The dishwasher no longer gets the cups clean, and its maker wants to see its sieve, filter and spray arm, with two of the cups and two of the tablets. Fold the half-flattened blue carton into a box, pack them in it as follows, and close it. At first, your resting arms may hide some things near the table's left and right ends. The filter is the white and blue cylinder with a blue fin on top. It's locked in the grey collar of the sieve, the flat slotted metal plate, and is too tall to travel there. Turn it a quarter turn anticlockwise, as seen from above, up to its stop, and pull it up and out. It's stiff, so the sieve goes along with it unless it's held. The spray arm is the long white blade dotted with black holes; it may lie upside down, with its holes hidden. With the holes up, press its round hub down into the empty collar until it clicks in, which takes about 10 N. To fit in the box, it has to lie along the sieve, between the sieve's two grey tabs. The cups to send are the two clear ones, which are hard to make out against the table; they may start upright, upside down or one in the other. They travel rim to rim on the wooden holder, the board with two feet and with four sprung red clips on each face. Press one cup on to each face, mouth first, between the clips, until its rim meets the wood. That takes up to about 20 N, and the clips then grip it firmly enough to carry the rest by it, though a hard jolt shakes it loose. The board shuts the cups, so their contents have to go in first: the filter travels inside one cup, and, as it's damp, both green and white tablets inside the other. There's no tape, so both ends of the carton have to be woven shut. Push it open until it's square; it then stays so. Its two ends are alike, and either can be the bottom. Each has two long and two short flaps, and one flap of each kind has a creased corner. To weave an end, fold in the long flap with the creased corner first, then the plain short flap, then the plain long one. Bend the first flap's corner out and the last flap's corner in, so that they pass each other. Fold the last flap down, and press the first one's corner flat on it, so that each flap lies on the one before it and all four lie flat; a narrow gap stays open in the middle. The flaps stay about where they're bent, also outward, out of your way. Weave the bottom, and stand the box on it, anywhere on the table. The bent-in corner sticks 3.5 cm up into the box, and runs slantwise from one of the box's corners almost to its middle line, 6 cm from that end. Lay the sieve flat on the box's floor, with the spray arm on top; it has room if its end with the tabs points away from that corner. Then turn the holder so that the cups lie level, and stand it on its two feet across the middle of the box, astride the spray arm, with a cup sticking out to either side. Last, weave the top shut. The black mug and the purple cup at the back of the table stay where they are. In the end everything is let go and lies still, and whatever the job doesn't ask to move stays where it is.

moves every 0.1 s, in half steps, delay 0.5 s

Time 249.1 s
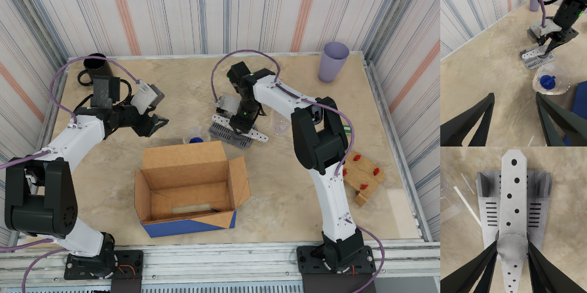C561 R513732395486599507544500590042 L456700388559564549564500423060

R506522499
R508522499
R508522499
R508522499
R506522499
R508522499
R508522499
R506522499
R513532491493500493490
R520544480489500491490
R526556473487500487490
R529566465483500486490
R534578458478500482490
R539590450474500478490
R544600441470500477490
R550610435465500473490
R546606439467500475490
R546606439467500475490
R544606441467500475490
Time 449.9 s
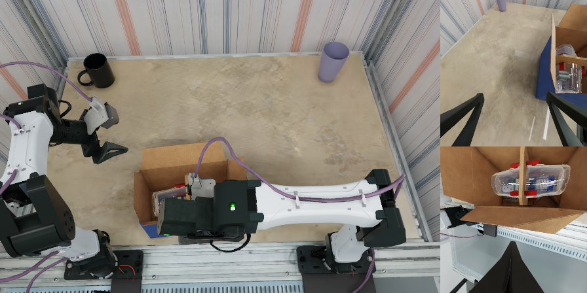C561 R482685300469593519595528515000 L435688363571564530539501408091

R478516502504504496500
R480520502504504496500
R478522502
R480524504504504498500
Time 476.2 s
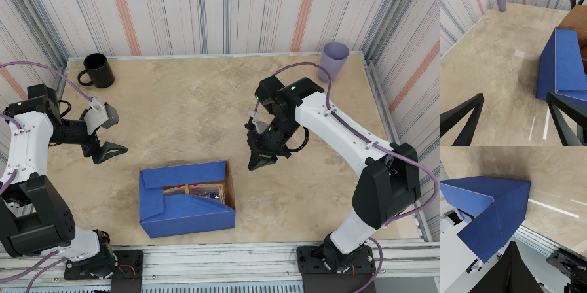C561 R516695341455584469585551512000 L435688363571564530539501408091

R521480508528488503500 L552484457495524511460
R527470507537484506500 L560472452499530514460
R531464507543482508500 L562464452504532518460
R531470509539484506500 L552468459506530518478
R533474507541482506500 L554468456506530518500
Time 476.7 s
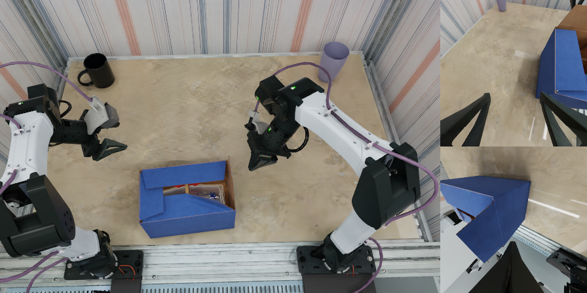C561 R516694341455584470585551515000 L439688361572565526534499406047

R533476509541480506500 L556470456506530518500
R531480509537482506500 L552472461506528516500
R529474509541480508500 L554470458506528516500
R529474509543480508500 L556470458506526518500
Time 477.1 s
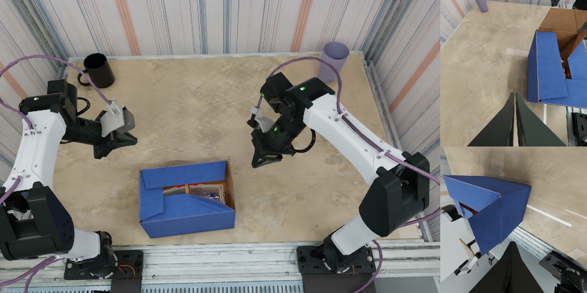C561 R519689341453586479582551527000 L448684355572568515520502402000

R527478509541482506500 L553474463506524516500
R527474511541482508500 L555476464508522515500
R527474511543480508500 L557480466510522515500
R525476512541482508500 L561480468511522513500
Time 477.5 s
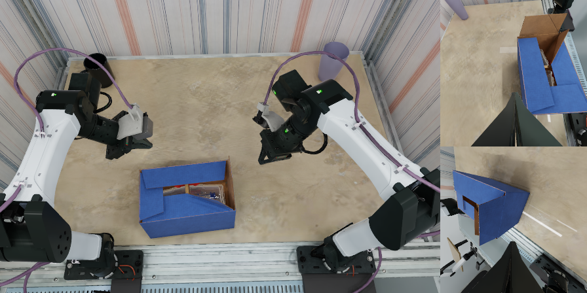C561 R523685341451586487577550540000 L458680350569572506502506400000

R523474510543480508500 L564482472513520511500
R521472512543480510500 L566488477515518511500
R519472512543480510500 L574490481519518508500
R517470512543480512500 L581494484521516506500
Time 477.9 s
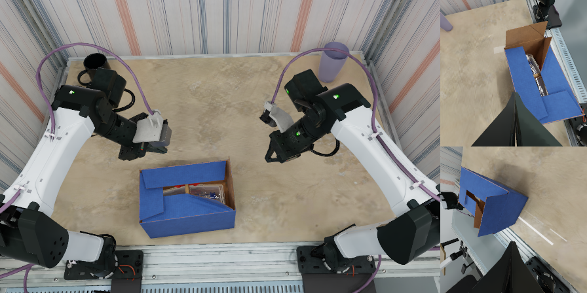C561 R526681341449586495572546552000 L469677343565576496484509402000

R515468511544478514500 L583498490520514504500
R513464511544478514500 L586502494520514504500
R505472510535482513500 L563500508518506502500
R505472508535480513500 L565500504518506500500
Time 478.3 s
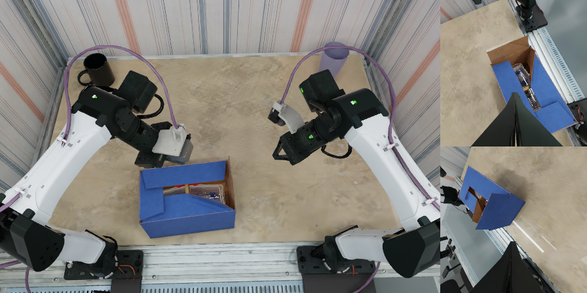C561 R531678341446584504566539564000 L480676334560579488467511406000

R507470507538480514500 L570500495518508500500
R511466509542480514500 L587500483518514500500
R505470506535482513500 L568498495514510499500
R506466503539480512500 L562500500514506499500
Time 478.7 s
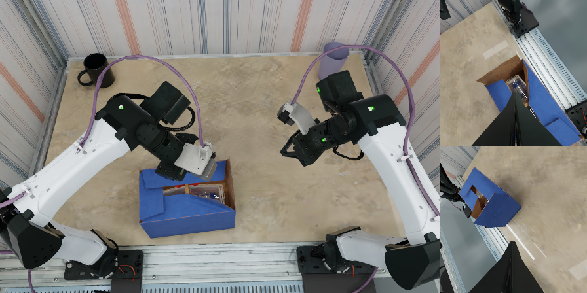C561 R534674342443581511560532573000 L492677327556582485454515412000

R511466505541478512500 L558500498514506499500
R513466505539480512500 L560498496514506497500
R514466503543478510500 L556504500512504495500
R516468502543478508500 L547506509509498493500
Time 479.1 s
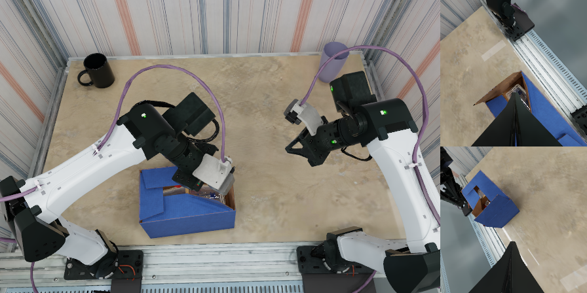C561 R536671342439577516554526580000 L501679322552583482445517418000

R516468500541480506500 L546508514509498493500
R510474497535482505500 L540506514509496493500
R499478494527484505500 L533512513508496495500
R495482494520488504500 L527514511506496497500
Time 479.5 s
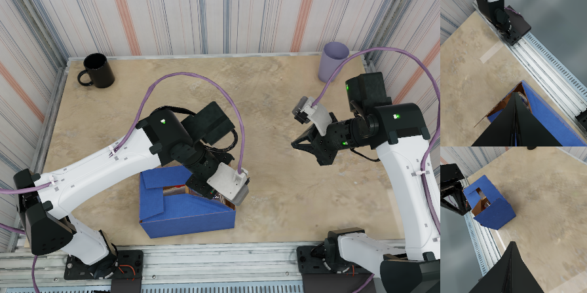C561 R540667344434572524547515587000 L507680318550585481440518422000

R495484494515492505500 L525522508504496500500
R496486496513496505500 L523528506
R498486496513496505500 L523532506
R498488496510498503500 L521526508
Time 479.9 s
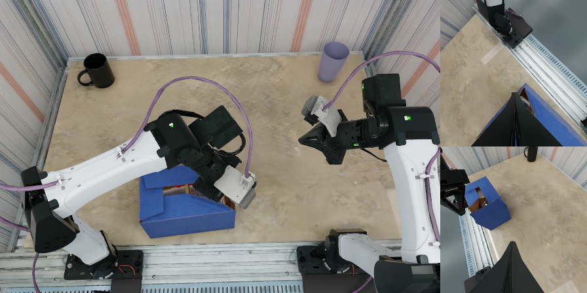C561 R542665344432568527542506591000 L510680318552584482440520422000

R498494500506498501500 L521518510504496500500
L519514512504496500500
R499502506 L519512512504496500500
R501502506 L519510510506496499500
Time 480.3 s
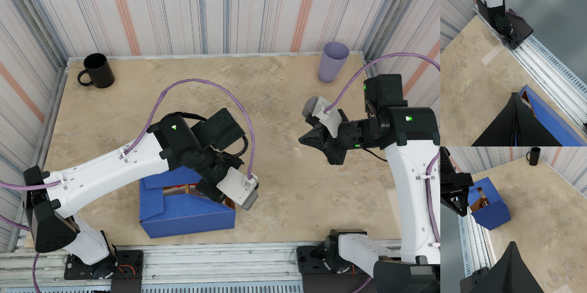C561 R542664344431567528540503592000 L511682317551584481440520423000

R501504506 L517510510506496499500
R501502506 L515508511504496500500
R501504506 L509506509
R500502504 L505504506
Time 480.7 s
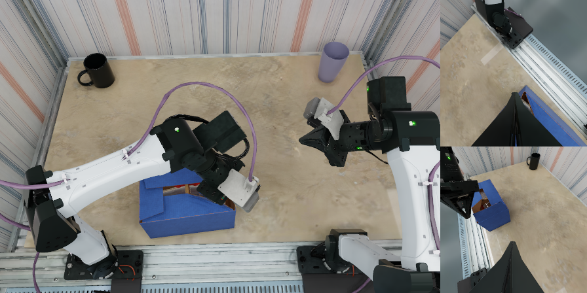C561 R542663343430565529539501592000 L511684317551584481440519422000

hold
hold
hold
hold
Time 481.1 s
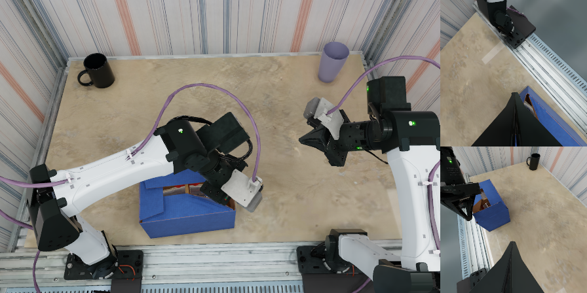C561 R542663343430565529539501592000 L513685318551584483441520422000

L492508505500502498500
L485514512500504498500
L475516513
L473506513502506496500
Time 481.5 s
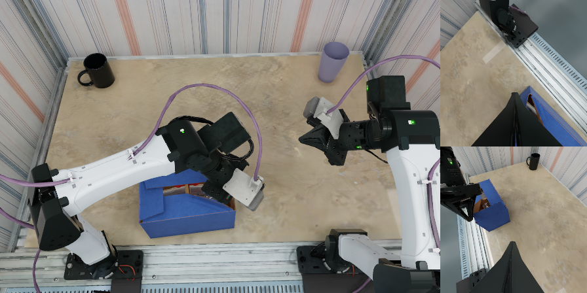C561 R542663344430565529539501592000 L513685319551584484442521421000

L465498508501506494500
L460490502501508492500
L458490506501508490500
L461492512503508490500
L470502521503508490500
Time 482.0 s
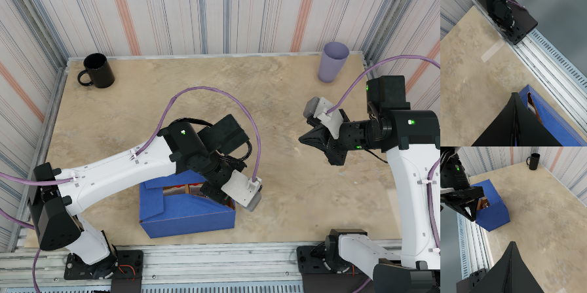C561 R542663344430565529539501592000 L511690321549586484442518421000

L479510528505506491500
L482508524505504493500
L485504516506504497500
L474486505502506500500
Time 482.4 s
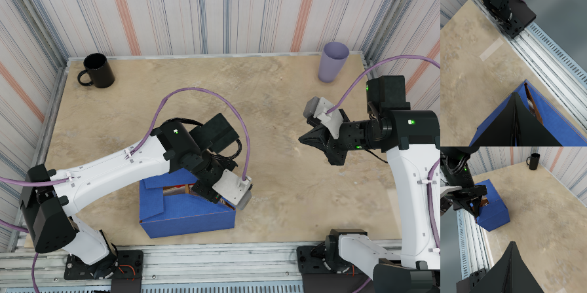C561 R542663344430565529539501592000 L506692322549585483442518421000

L464472498498506502500
L460460504499504506500
L462446506501502508500
L477438512507502513500
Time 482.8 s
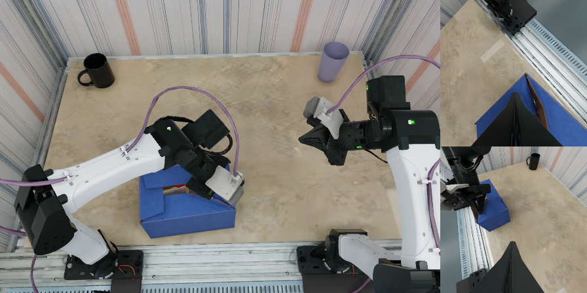C561 R542663344430565529539501592000 L504694325551584483442519421000

L484446520512500521500
L490456525513498531500
L493466527512496537500
L499478530514494541500
